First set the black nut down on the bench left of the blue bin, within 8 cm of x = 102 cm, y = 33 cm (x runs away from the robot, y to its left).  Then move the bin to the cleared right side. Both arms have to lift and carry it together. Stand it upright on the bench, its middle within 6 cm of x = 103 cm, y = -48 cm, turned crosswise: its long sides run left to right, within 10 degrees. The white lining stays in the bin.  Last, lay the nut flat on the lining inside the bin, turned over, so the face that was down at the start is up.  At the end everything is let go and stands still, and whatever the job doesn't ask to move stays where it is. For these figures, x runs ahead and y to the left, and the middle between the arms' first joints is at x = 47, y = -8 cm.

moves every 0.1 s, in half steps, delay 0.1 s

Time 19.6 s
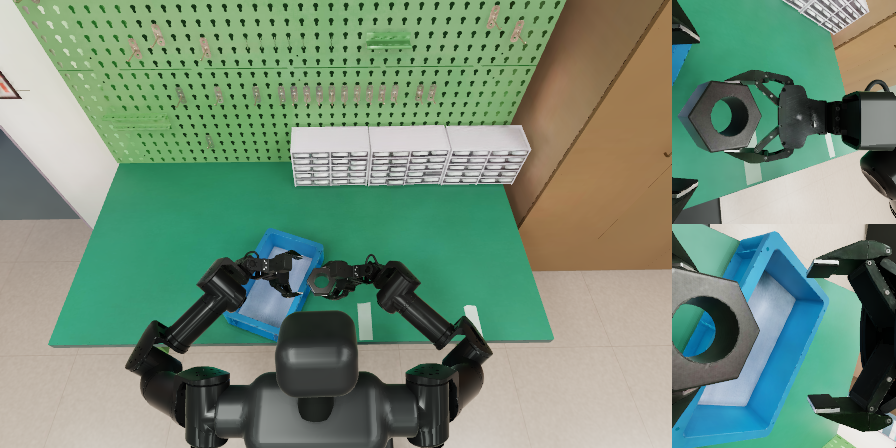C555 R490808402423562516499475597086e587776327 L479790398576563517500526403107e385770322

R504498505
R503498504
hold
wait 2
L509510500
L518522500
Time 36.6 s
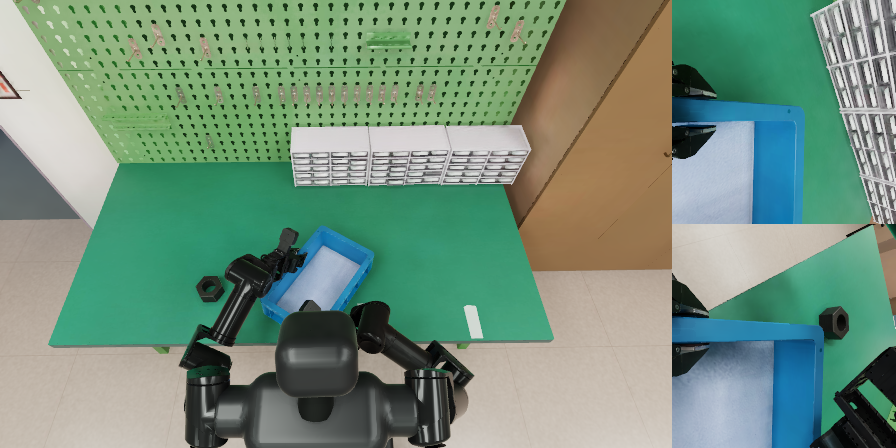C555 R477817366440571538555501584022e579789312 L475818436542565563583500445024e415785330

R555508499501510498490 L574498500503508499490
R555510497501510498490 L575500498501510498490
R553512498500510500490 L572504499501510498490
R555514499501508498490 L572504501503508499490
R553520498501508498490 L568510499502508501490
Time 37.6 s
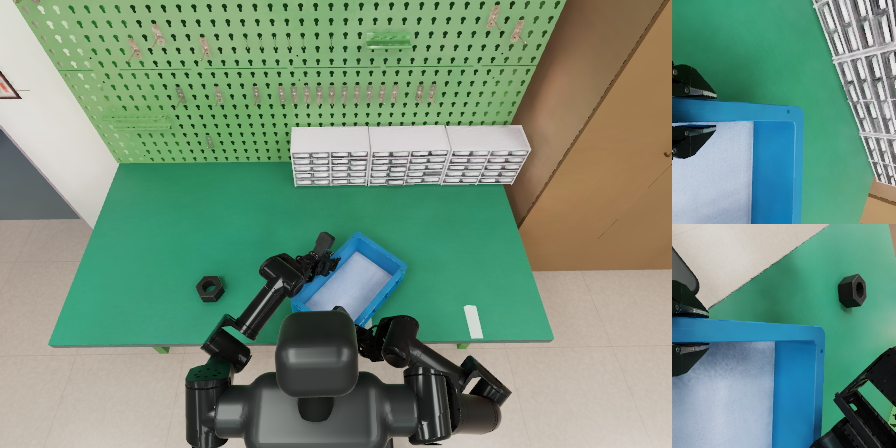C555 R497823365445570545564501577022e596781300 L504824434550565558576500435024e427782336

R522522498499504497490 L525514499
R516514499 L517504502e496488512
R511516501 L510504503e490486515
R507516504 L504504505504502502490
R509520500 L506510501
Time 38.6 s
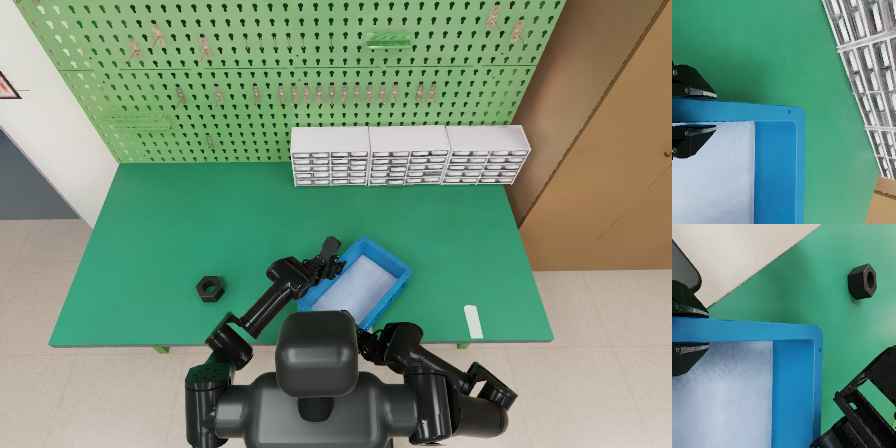C555 R500830365446571546566501575028e599780297 L508830434551564557575499434029e429781338

R504504497500502500534 L503500499499502502532
R504502502501500498514 L505500496500500500513
R505502503 L507500495
R505502503 L507500495
R504502502 L506500497
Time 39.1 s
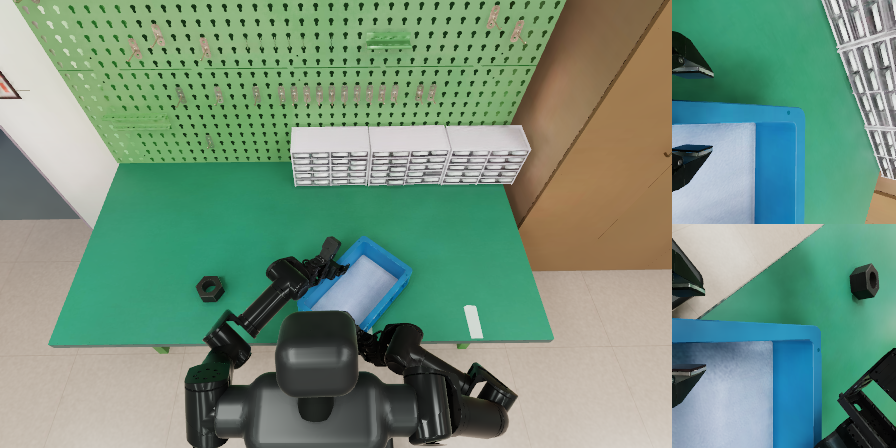C555 R500830365446571546566501575061e599780296 L508830435550564558575501434061e428780339

L505500498
hold
hold
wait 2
R500482500501500503500 L500490500
R500462500503500504500 L499478497
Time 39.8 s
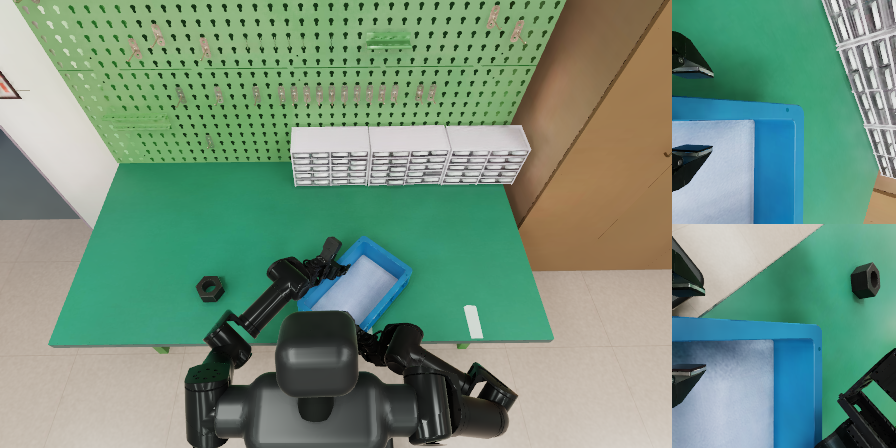C555 R500829365446571546566501575061e600779296 L509830434550565557575500434061e428780339

R503440504506502505500 L501460498
R503430504505500507500 L498452499
R503428506505500507500 L499448493e480486512
R506426510508500506500 L498450486e478488509
R509424514508500506500 L497458476
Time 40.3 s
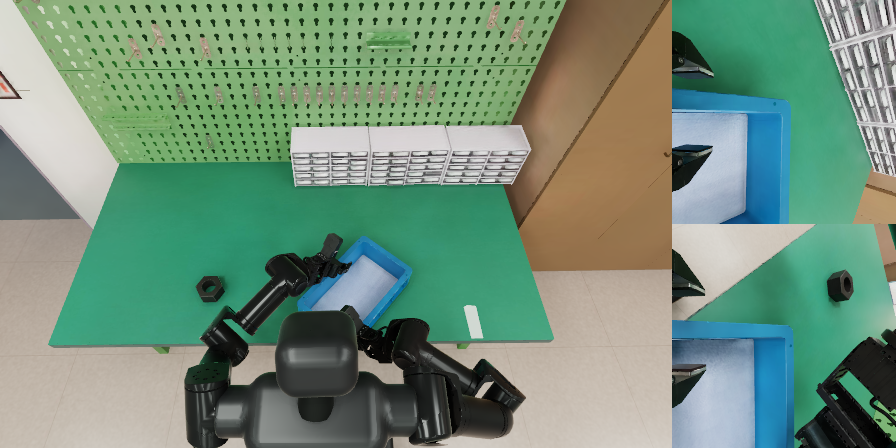C555 R501813365443566549566501575061e603776297 L509820431550565557575500434061e425780339

R512426515506500505500 L502464465
R519428524507502504500 L504480457
R525432531507502504500 L504490453
R533448540 L503496450
R543466547 L503498450e483512480
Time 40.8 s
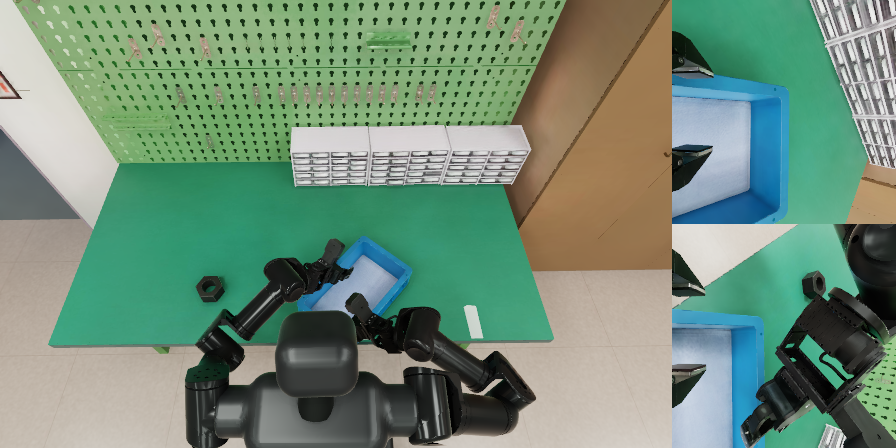C555 R506797370440562551566501575061e607771300 L511815420550564558575500434061e422782335

R550486555499500497500 L505498451e482510482
R552500556497500496500 L504500453
R552506556498502495500 L505500451
R551508553497502494500 L503500450
R549510553497500494500 L503500450
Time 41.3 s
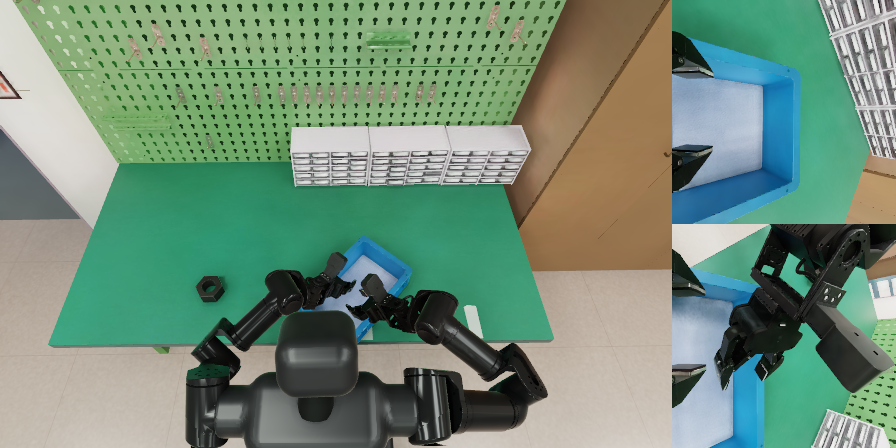C555 R519797384442565549566501575061e611764303 L512814408550564558575500434061e420786329

R548514554497500494500 L503500450
R548516552496502495500 L503500450
R550516551496502495500 L503500450
R549516550497500494500 L503502450
R548516552497500494500 L503502450e490508481
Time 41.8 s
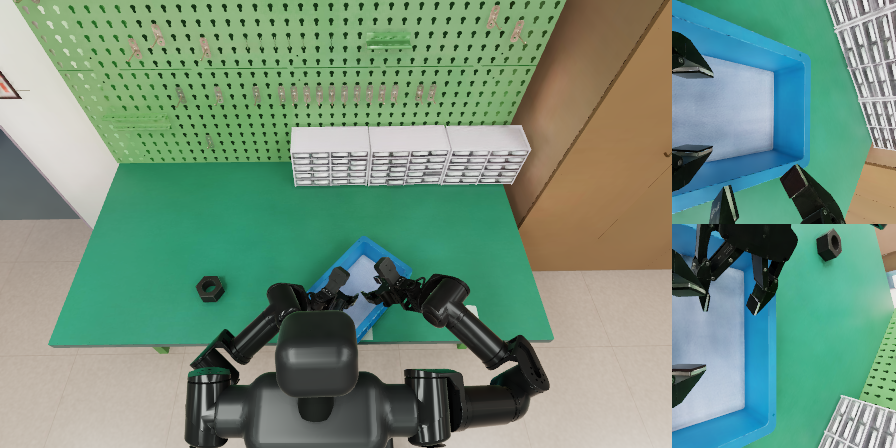C555 R531802397446570547566500575061e611760308 L514814395550564558575500434061e419790322

R546516551496500495500 L506502449e490506481
R548516552496502495500 L505500451
R545516552494500495500 L506500449
R541516551496500495500 L504502448
R543516552497500494500 L505504446
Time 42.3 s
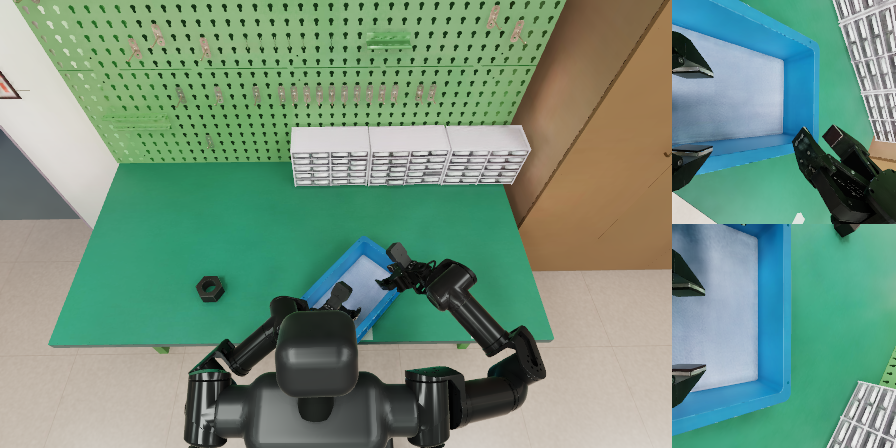C555 R544807410450575544566500575061e610758314 L515814383550564558575500434061e418793316

R542518549496500495500 L505504446
R541516551496500495500 L504502448
R540518550496500495500 L505502451
R522508532 L503502468
R517508524496500498500 L502502474498500499500
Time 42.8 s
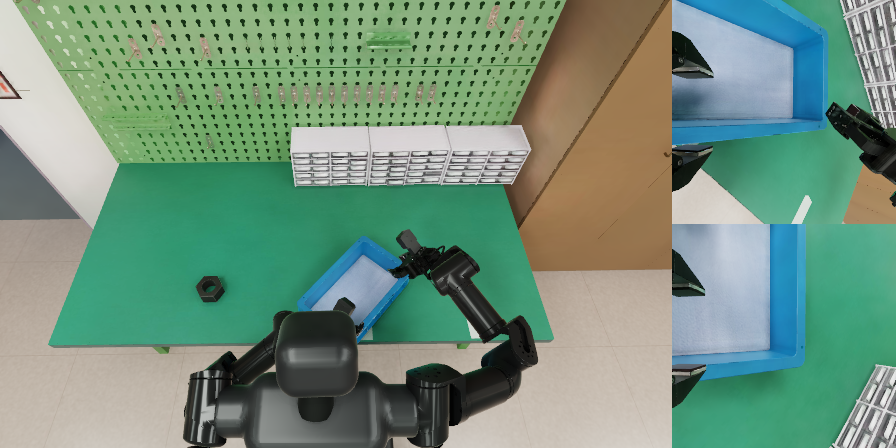C555 R555811421454579541566500575061e607757321 L517815371551564557575500434061e418795309

R519510528 L499500475e492500494
R519508528499500497500 L501502471e491500495
R514506521 L501500480
R508506515498498499500 L501500485
R509506514 L500500487
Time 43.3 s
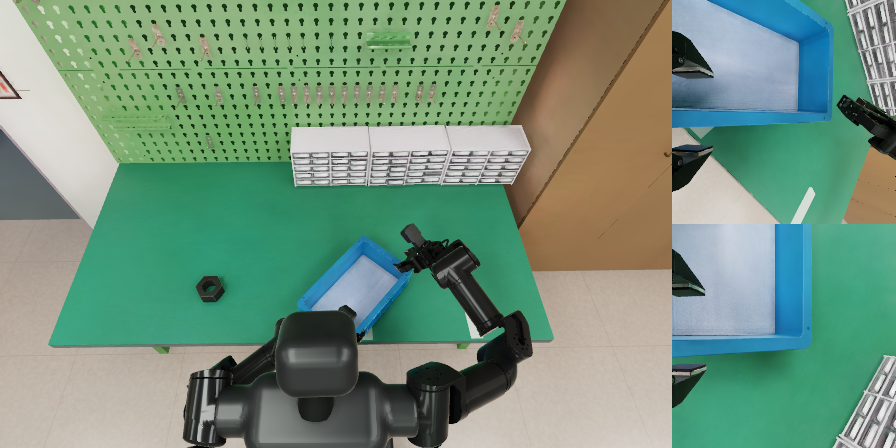C555 R560814426456581539566500575061e605756325 L518815366551565557575499434061e417796307

R504504513 L499500488
R503504511498500499500 L498500490
R503504511 L499500493
R503502511 L499500493
R504502509 L499500493
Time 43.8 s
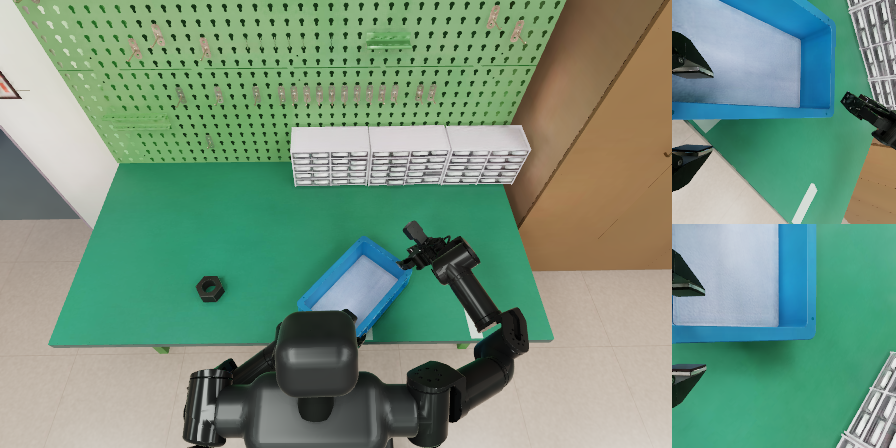C555 R563815429457582538566500575061e604756327 L518815363551565557575499434061e417796306

R500502504 L498498495
R496500503 Le495496509
R493500501 Le495496509
R493500501 L498500504
R494500499 L498502504
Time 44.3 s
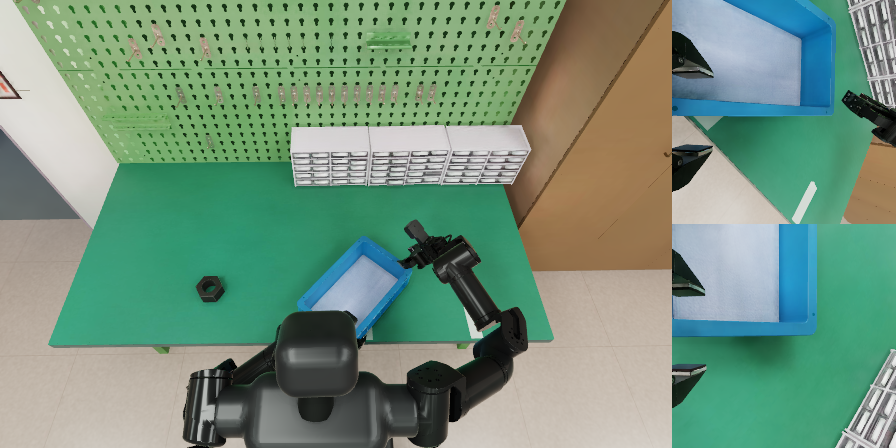C555 R564815430457581538566500575061e604756328 L518815362551564557575499434061e416796306

R494500499 L496502503
R496500500
R496500500
hold
hold
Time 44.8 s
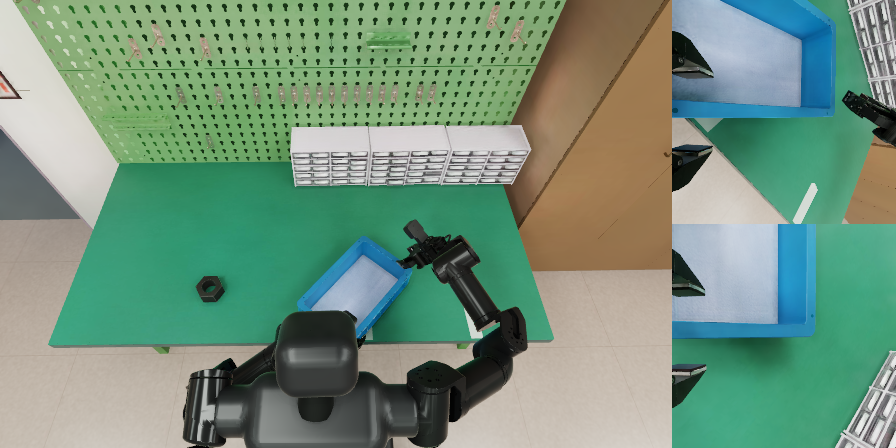C555 R563815430456581538566500575061e603757329 L518815362551565557575499434061e416796306

hold
R494518503499500497500 L504514505
R488534505 L511530510501502503500
R485544508 L510544512
R491544509 L510542512
R492540507 L507538508
R495528506 L506530505
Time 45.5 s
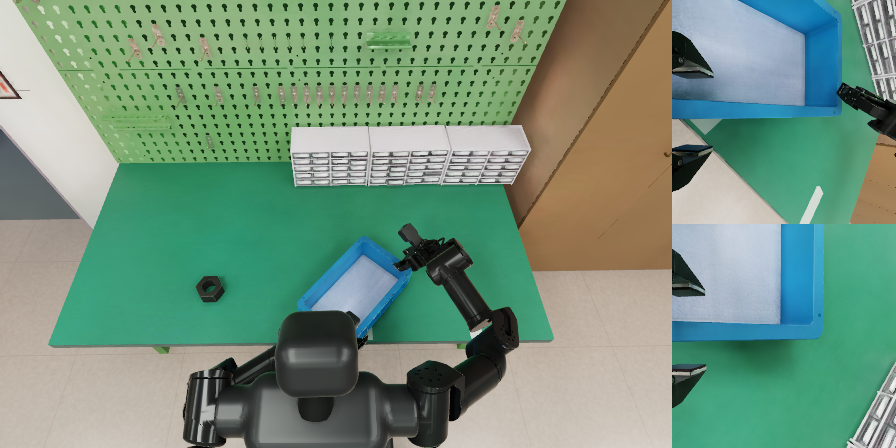C555 R560824432457582538566500575061e599759330 L521823365551565557575500433061e416796307

R495522504 L504524505
R497520505 L504520505
R498518504 L503516504
R498516504 L503514504
R498516504 L504514505
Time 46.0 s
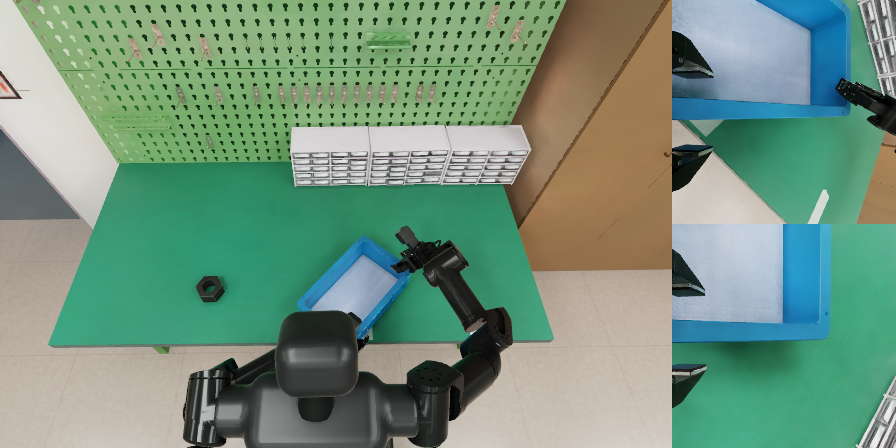C555 R559829433457582538566500575061e597761332 L521828366551565557575500433061e416796308

R496516503 L504514505
R498514504 L505512503
R499508502498500499460 L504506502500500500460
R502504501498500499460 L503502499500500500460
R502498501500500500460 L502500501499500497460
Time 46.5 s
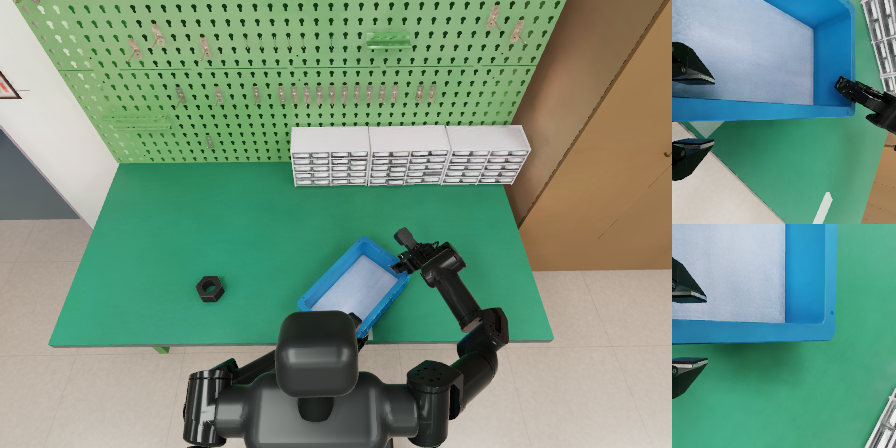C555 R558831433457582537566500575031e595762333 L522830367550565557575501433031e416796308

R502500501500500500469 L503500499498500499469
R500500500500500500480 L501500498500500500479
R500498500500500500480 L501502498500500500479
R500500500500500500480 L501502498500500500479
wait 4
R503482499 L503482499
R508464497500502500490 L504466500500502500490
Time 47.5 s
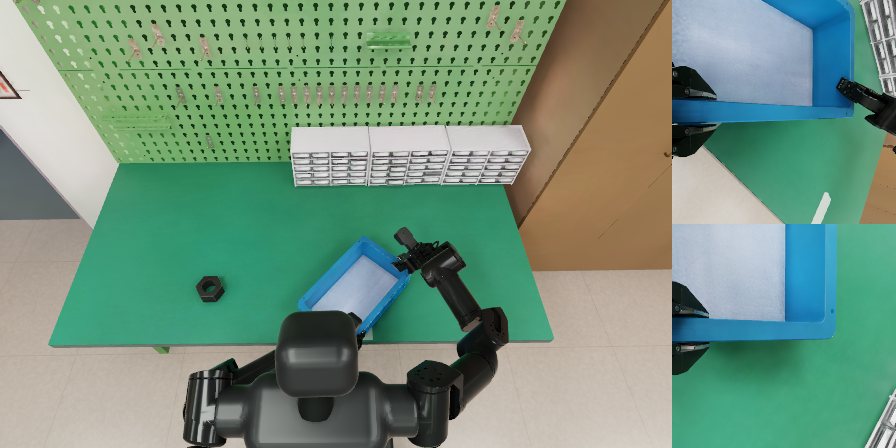C555 R559831433458583537566500575021e597761332 L522829367550565557575501434022e417795309

R528448499502508501490 L512452506501508498490
R544442498504512502490 L519446512501512498490
R556450493504516502490 L522454514501516498490
R562460489502518501490 L524464515501518498490
R567472487502520501490 L528474516501520498490
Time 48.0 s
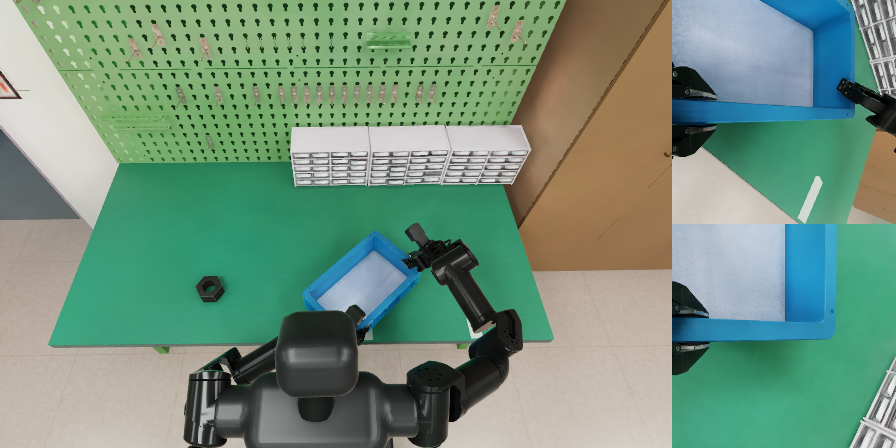C555 R570821430462583541574500567021e603758327 L526819369557565551567500426022e419793316

R567476487502520501490 L528478519500522500490
R568482486502520501490 L528484519500522500490
R566484485502520501490 L528486519501520498490
R567488483502522501490 L530490520500522500490
R570488482502522501490 L531492523502522501490e505462556
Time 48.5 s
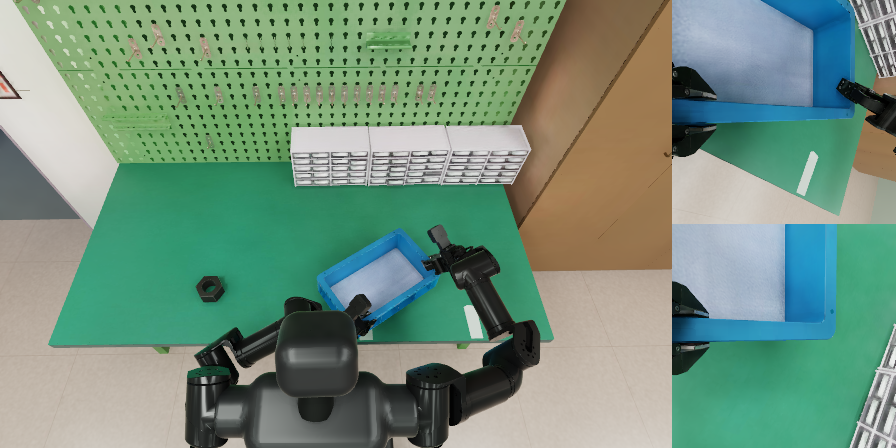C555 R587818426471583548586500551021e609755319 L532817374565565538551499414022e421787328

R568490481502522501490 L532492525503522499490
R567494479502522501490 L532496525501524498490
R567496479502524501490 L534498526500524500490
R570496478502524501490e511504470 L534498529502524501490
R567500479502524501490e508506471 L538502531502524501490
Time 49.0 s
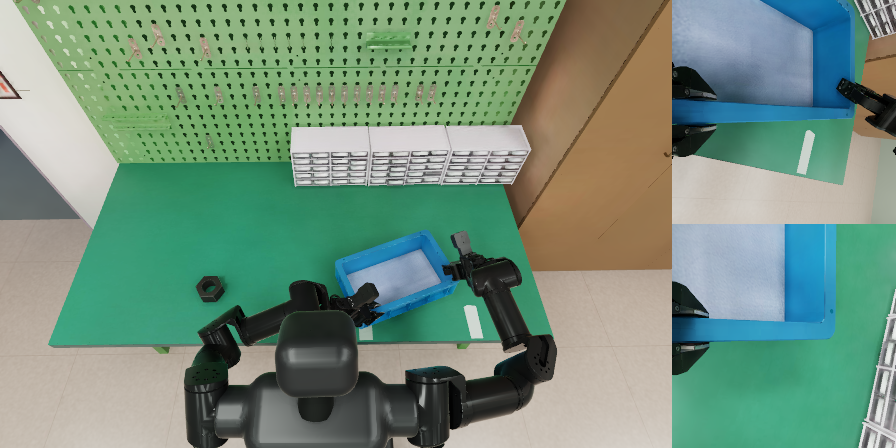C555 R605818420482583553595500532021e614754311 L540817381572565524532500405022e424778340

R568504477502524501490 L537506533500524500490
R567510476500524500490 L539512534500524500490
R560512479502524501490 L538514535503524499490
R539508486502516501490 L525510522503514499490
R528514490502510501490 L519514515500510500490
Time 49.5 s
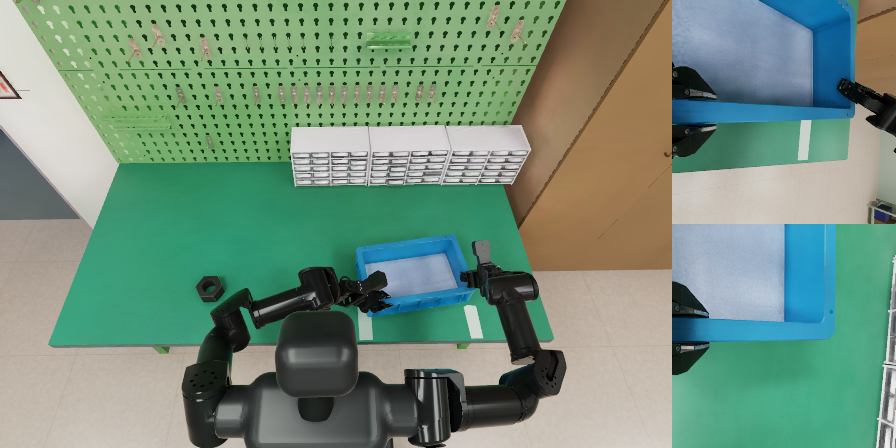C555 R619822414492583556599500513021e615755305 L548820388576565510513500401022e431770348

R529518492502510501490 L521520515500510500490
R526520493500510500490 L519522516500510500490
R520516497500508500490 L513518514500508500490
R512506499 L509508509
R506506501503504499490 L507508504
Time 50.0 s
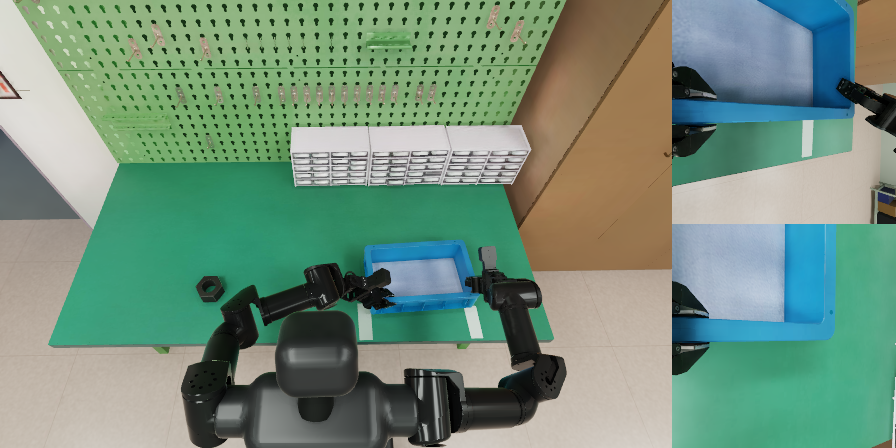C555 R624827412496583555600500506021e615757304 L552825391576565504505499400022e437769349

R505508503 L504510505e506492505
R504510502 L505512503501502498490e506492505
R505510503 L504510505
R504512500 L504512502
R504512500 L504512500
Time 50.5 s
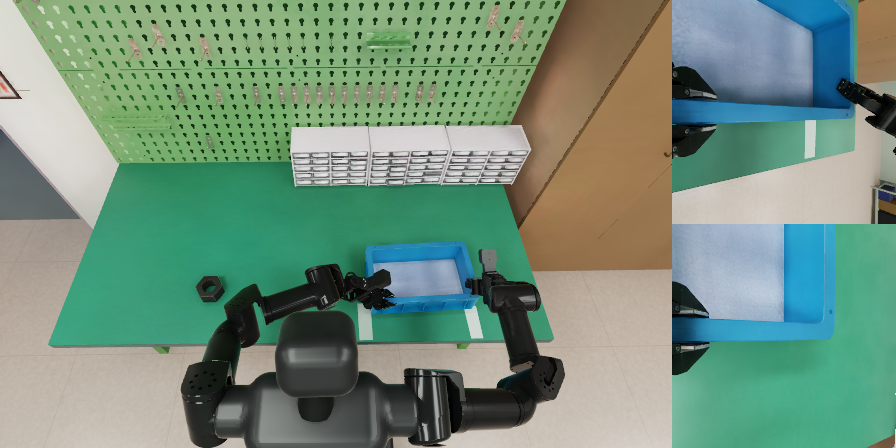C555 R625830412497582556600500505021e614758303 L552828392576564504505500400022e438768350

R504506500500502500540 L504506500500502500540
R502500501500502500540 L504502502500502500540
R502498501502502501535 L502500501500500500534
R502498501502500501515 L502500501500500500515
hold
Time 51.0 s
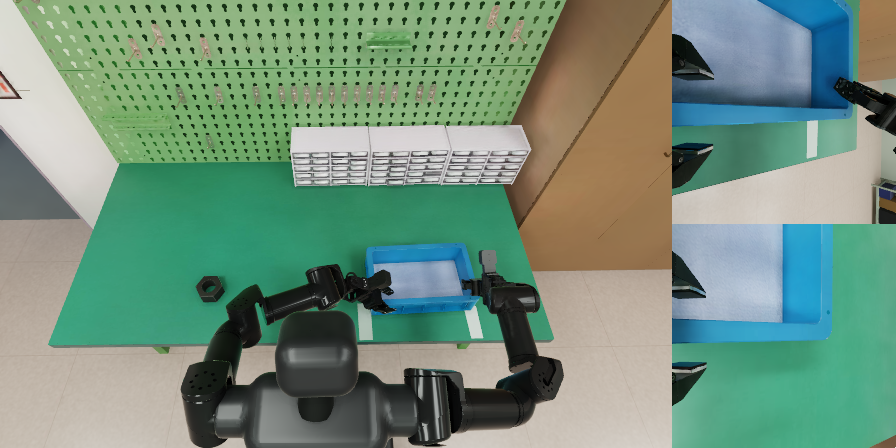C555 R625831412497582557600501505061e614758303 L552829392576564503504500400061e439768350

R504500500
R504500500
hold
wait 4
R500484500 L491482500
R498468499 L482466500500498500500
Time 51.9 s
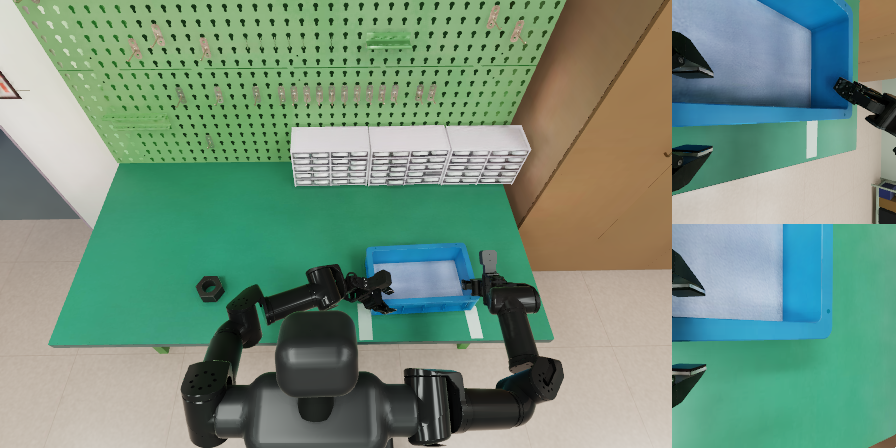C555 R625830412497582557600501505061e614757303 L552828392576565502503500400062e437768350

R497448501503498504500 L463456506500494500500
R493442501502496505500 L449456503500492500500
R488438498503496506500 L438462506503492499500
R480436499505496507500 L435468504501492498500
R476444494504494509500 L430478504500490500500
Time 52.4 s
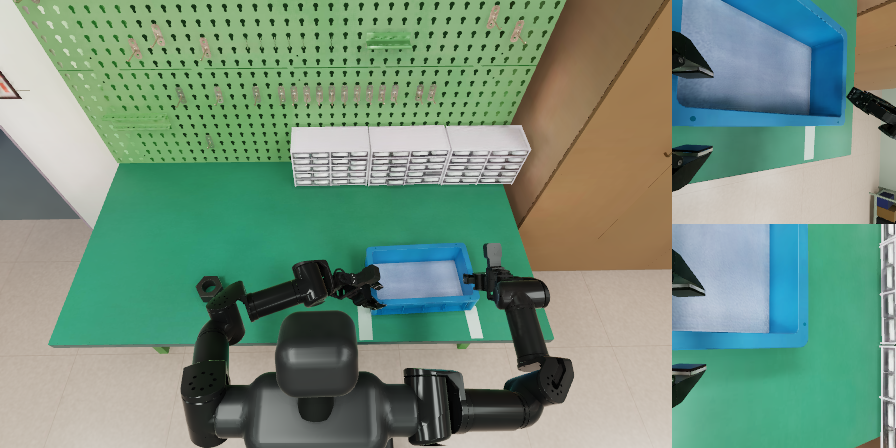C555 R622816412491581559600506508061e617752301 L539819393576565508510500401062e424766350

R470448493506492510500 L431484503500488500500
R463452492507492513500 L429490502500488500500
R457456491506492514500 L429492502500490500500
R451464490508490515500 L428494504500490500500
R447468489507488517500 L428496504498488499500
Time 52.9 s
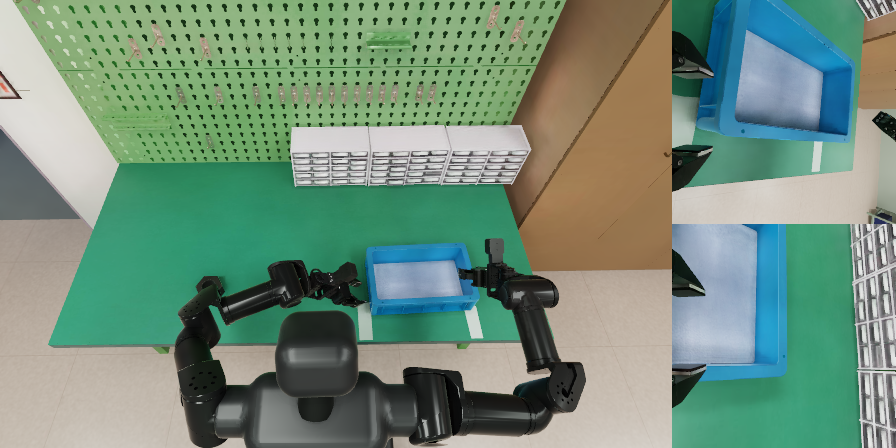C555 R611803410476574563597518516061e619749296 L521816395575565516520501402062e408765345

R446476488507490517500 L427498503498488499540
R445478489509490518500 L427500503500488500540
R437486488508488520500 L428500504500488500534e448504462
R439488487508488520500 L429502502500488500515e451502459
R437488488508488520540 L429504502498488499505
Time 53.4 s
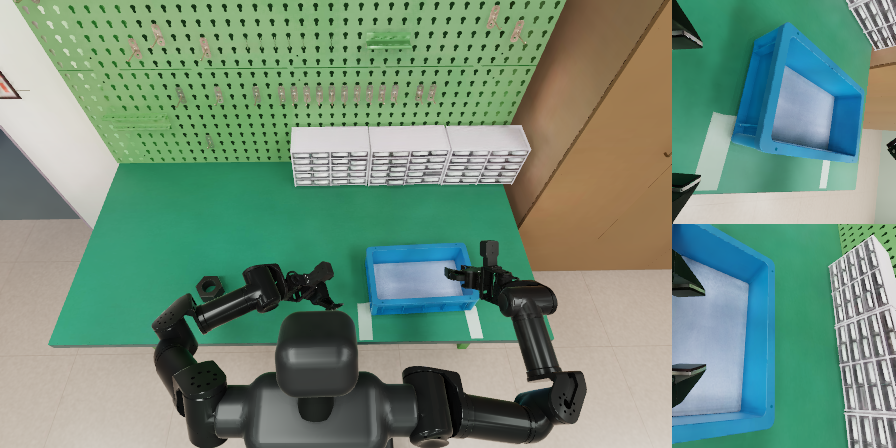C555 R597798408458564564591532528061e619751291 L503816396573564523530500405107e394764337

R437492488509490518540 L428504504500488500500
R437492488508490520534 L428504504500488500500
R437492488508488520516 L428504501500488500500
R438492490510488521505 L427506503500488500500
R437496488508490520500e481536488 L428508504500488500500
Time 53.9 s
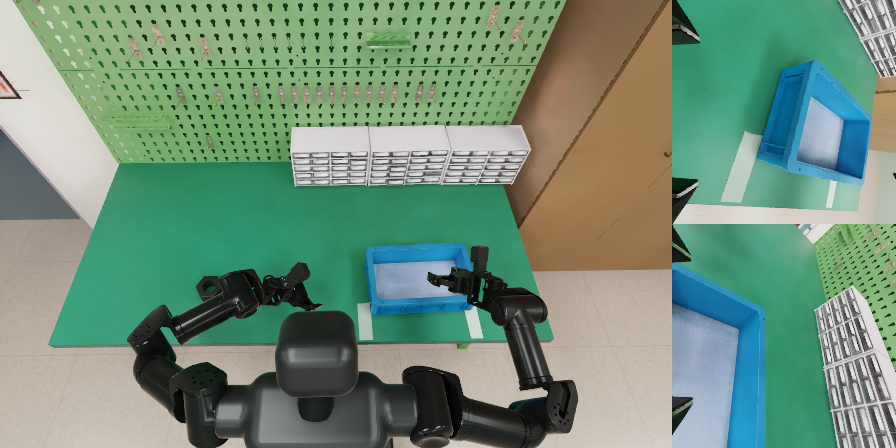C555 R581795405441550564580544540107e616758288 L484816398570564531540501408107e382761328

R436500485508490520500 L428508504497488501500
R435496487508488520500 L428508501497486501500
R435498487509488518500 L427506503500488500500e468488457
R434496488509488518500 L428510501500488500500
R435498487508488520500 L429510502500488500500
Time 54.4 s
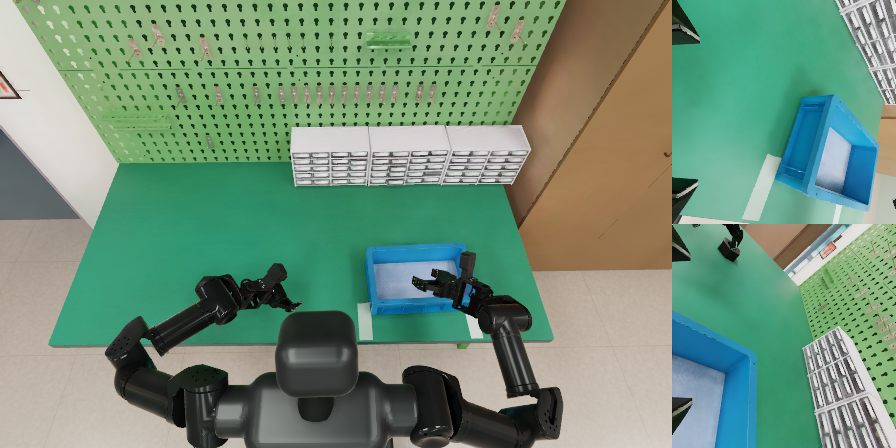C555 R564794402428534560567553551107e611766286 L466818399566564539550500413107e374756319

R437498488508488520500 L428510504500488500500
R435498487508488520500 L426510504497486501500
R434498488508488520500 L424512503497486501500
R434498488508488520500 L424512503500488500500
R436498489508490520500 L425514502499488502500
